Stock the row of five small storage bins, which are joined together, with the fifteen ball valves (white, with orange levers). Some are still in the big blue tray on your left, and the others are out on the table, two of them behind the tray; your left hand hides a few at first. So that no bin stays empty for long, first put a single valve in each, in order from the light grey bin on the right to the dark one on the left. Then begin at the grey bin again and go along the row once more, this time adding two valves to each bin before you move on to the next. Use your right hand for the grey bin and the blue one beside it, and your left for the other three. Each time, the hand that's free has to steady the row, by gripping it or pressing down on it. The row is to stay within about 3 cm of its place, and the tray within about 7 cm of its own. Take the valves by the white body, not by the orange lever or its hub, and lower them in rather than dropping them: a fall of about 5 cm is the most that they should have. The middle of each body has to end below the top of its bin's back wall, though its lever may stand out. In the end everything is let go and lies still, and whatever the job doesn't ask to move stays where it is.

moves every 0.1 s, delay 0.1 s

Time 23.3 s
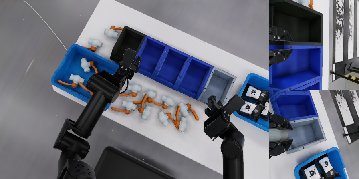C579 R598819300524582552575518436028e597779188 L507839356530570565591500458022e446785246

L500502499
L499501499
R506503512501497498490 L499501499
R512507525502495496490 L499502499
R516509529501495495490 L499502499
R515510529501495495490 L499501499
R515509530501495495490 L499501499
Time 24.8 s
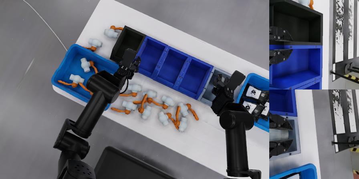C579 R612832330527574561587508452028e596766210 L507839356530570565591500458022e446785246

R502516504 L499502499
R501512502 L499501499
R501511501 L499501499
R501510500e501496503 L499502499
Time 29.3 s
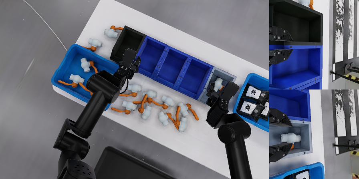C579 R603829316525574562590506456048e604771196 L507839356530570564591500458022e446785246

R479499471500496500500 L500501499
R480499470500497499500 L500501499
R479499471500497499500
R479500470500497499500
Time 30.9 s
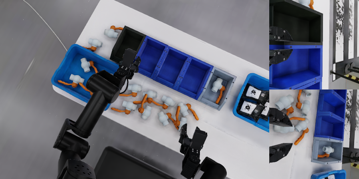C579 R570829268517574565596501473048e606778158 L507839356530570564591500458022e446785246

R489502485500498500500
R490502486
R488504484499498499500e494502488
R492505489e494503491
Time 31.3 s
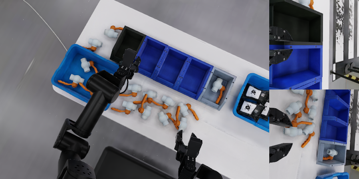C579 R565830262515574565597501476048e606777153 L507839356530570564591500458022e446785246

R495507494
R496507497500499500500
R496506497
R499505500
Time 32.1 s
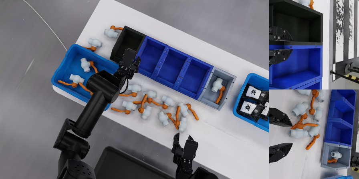C579 R563835260514574565597501478048e604778151 L507839356530570564591500458022e446785246

hold
hold
hold
R499512507500504499500
R498524515499507499500
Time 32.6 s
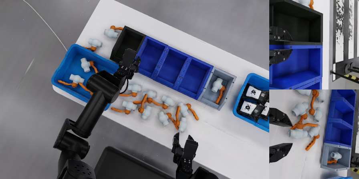C579 R564836261515574566597500477048e603779152 L507839356530570564591500458022e446785246

R497529513499505500500
R503526511
R503522507
R502516506
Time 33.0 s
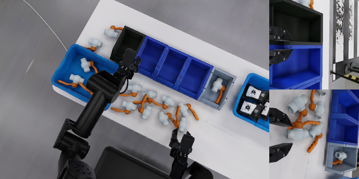C579 R563847266519574564596500472048e597783155 L507839356530570564591500458022e446785246

R501508504500500500460
R500502501500500500460
R499499501500500500461
R499499501500500500471
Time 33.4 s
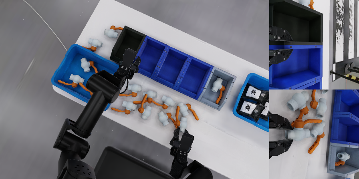C579 R564850267519574564596499472029e597784156 L507839356530570564591500458022e446785246

R499499501500500500471
R499499501500500500471
R500486503
R501473504
R505464521499502501490
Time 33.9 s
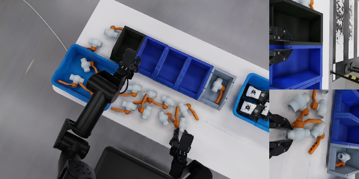C579 R563847266519575563596499472029e596784158 L507839356530570564591500458022e446785246

R509463534495505503490
R512461547494507503490e483508552
R515463551494508503490e480503560
R513465551493509503490
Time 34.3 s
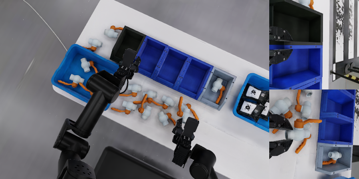C579 R565834279519582554594500466029e593785173 L507839356530570564591500458022e446785246

R515465551492509502490
R509477532496505502490
R506490512e504493513
R502501499e506498500
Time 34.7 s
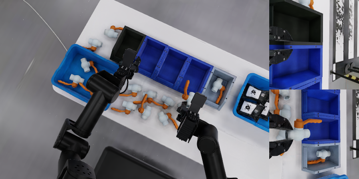C579 R568823294521587545591500458029e588782193 L507839356530570564591500458022e446785246

hold
hold
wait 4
R504500514499500500490
R508500527498500501490
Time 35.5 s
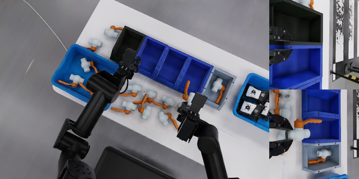C579 R569824295521587545591500458029e589781195 L507839356530570564591500458022e446785246

R510498534
R510499534498500501490e509474533
R510500533497500501490e510470534
R513499534497500499490
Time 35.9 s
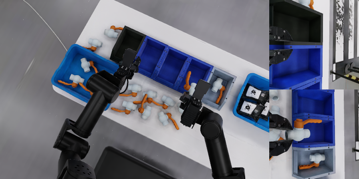C579 R571824306518588543591501458029e590775204 L507839356530570564591500458022e446785246

R510505532
R508510529498500500490
R507523516
R504528507e499492507
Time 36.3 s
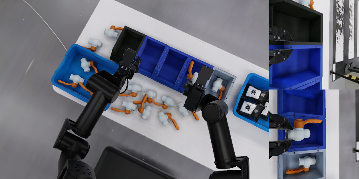C579 R575826319518590540591500458029e588764217 L507839356530570564591500458022e446785246

R501522500e503496502
R502517499
R501518500
R500518498
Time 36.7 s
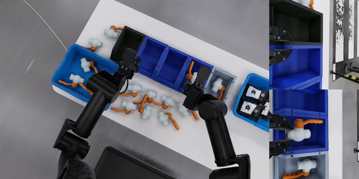C579 R576835321519590540591500458029e588762219 L507839356530570564591500458022e446785246

R498515498
R498512499
R498511499e502497501
R498509499e503496502
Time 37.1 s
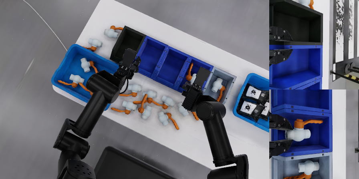C579 R576841321519590540590500457029e586762219 L507839356530570564591500458022e446785246

R503506500
R501507500
R501508500
R499505500
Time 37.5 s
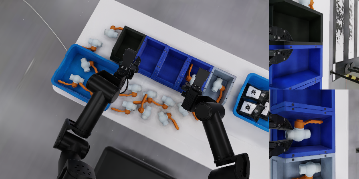C579 R576844321519590540591500458029e587761220 L507839356530570564591500458022e446785246

R499503500500500500514
R499502500500499500510
R498502500500499500508
hold
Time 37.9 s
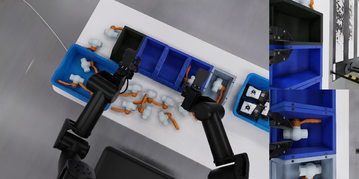C579 R576845321518590540591500458036e586761220 L507839356530570564591500458022e446785246

hold
hold
hold
hold
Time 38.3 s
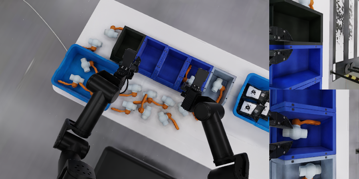C579 R576845321518590540591500458037e586761220 L507839356530570564591500458022e446785246

R499490496 L500501499500500500521
R497479493500501500500 L500500499500500500521
R500469494504501500500 L500499500500500500518
R502465493507500499500 L501495503501500499507
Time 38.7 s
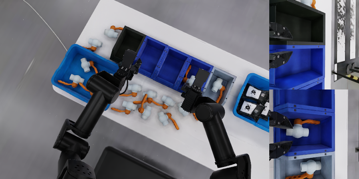C579 R576840319520589540590499457037e589762218 L506841355529572563591500458038e446785246

R503472493506500499500 L502494504
R511483491506499499489 L501483502502501500500
R523490488506499498489 L499472500502503501500
R533497485506500497491 L495465499503508505500
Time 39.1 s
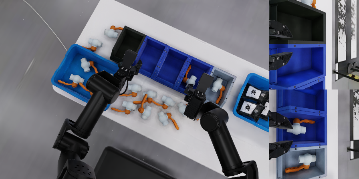C579 R580830315522585547591500458032e598765209 L506839353530572562590501456042e445784247

R529498487507500498500 L492466497503513508500
R530500486506500498500 L489471493503515509540
R530500487506500497500 L484478489503516510540
R531499487506500497500 L482486486503516509533
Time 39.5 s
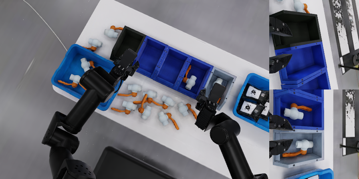C579 R594830310526580555591500458026e607766198 L501829350532576557580512441061e435778251

R530500486506500498500 L480491485503516509514
R532500486507501498500 L480495483503517509505
R531501487506501498500 L479496484503517509500
R525507491504500498500 L479497483503517508500
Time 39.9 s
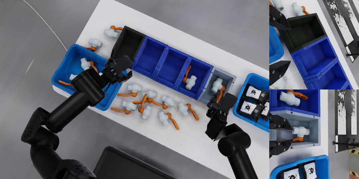C579 R607831305529573562591500458026e613766188 L492827342534579551561523424084e419768252

R521511496 L479497483503517508500
R513516500 L479498482503517508500
R509517502 L480498482503518507500
R502515504 L480499482503518507500
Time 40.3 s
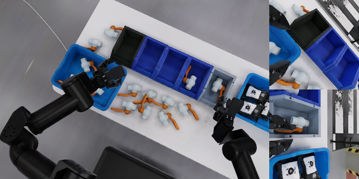C579 R615835304530571564591500458026e615766184 L483827335536582545538531413084e405753251

R501513504 L479499483503517507500
R501508503 L489499489502511504500
R500502501500500500473 L492503492501510503500
R499499501501500500473 L493504492502511502500
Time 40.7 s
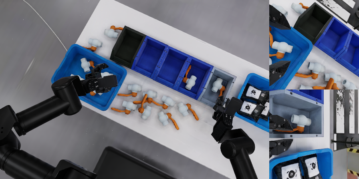C579 R615840305530571563591500458022e613767186 L476827329537584540518535408084e398739250

R499499502501500500483 L490504494502509503500
L497506497501508502500
L503506501501508501500
L505506502501506500500
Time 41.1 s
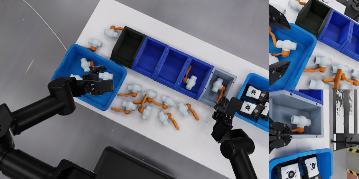C579 R615840305530571564591500458003e613767186 L472831327538585536505537407084e397734250

L505502503502504500500
R499500500 L506502502501505500500
L507503502501506500500
R499500499 L506503504502505500500
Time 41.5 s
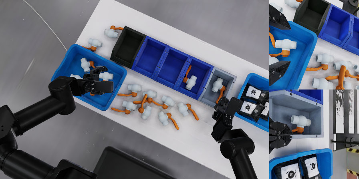C579 R615840305530571564591500458003e613767186 L472834327539585534499538407084e397738250

L506501503501504500500
L506499502
L506497501
L505496500
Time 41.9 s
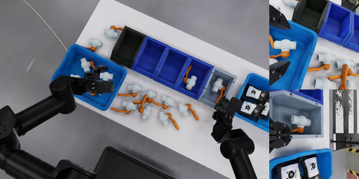C579 R615840305530571564591500457003e613768186 L473835328539586534495538408084e398741250

L505496500
L506496500
L506496500
L506496501
L505496500
L505496500
L505496500
L505496501
L505496501
L505496501
L505496500
L505496500
L504497501
L504497501
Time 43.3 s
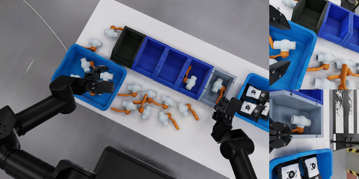C579 R615840305530571564591500458003e613768185 L473835328539586533495538408084e398741250

L503498500
L503498500
L503498500
L503498500
L503498500
L503498500
L502498500
L502499500
hold
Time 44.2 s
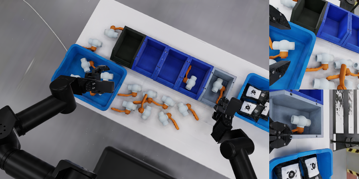C579 R615840305530571564591500458003e613768185 L474834328540585534495539408084e398741250

hold
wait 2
L502510502500502499464
L505521505499503499464
L504526507498502499472
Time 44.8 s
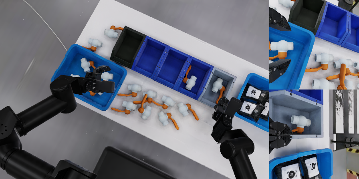C579 R615840305530571564591500458003e613768185 L475837329541585533493539408068e399744249

L506522510499501499490
L504518509
L505515507
L503512506
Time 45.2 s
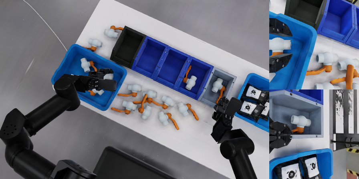C579 R615840305530571564591500458003e613768185 L477846332542585531491538408049e404754249

L503510505
L501506503500500500460
L500502501500500500460
L499500501500500500460
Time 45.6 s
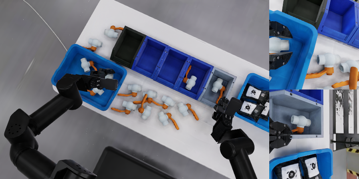C579 R615840305530571564591500458003e613768185 L478849333543585531491537408034e407757250

L500500500500500500472
L500500500500500500472
L500500500500500500472
L507491504
L515483507
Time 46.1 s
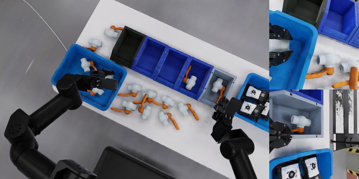C579 R615840305530571564591500458003e613768185 L478849333543585531491537408028e407757250

L517464506
L513453502
L523451499500494498490
L536457495498487497490
